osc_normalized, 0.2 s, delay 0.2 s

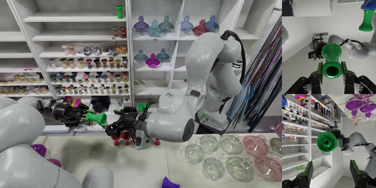R 197 248 624, 89 24 -38, -27 96 -3, 80. L 313 282 575, -88 -47 8, 47 -88 -1, 43. Camera -206 473 1136, 53 -55 -65, -72 -69 0

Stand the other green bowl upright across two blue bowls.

[0.016, 0.003, -0.007, 0.004, 0.000, -0.002, -0.82, -0.015, 0.007, 0.030, 0.012, -0.027, -0.069, 0.94]
